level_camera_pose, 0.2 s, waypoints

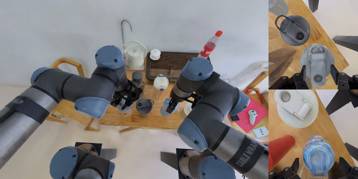R 184 592 213, 0 100 0, -54 0 -84, 87. L -74 541 219, 0 100 0, -65 0 -76, 58. Camera 752, -3 89 45, 100 3 0
R546648303500600500446500416087 L481635305500600500435500424058

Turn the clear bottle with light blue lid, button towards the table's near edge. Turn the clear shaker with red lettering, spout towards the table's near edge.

R546652303500600500445500416048 L481638305500600500436500423018
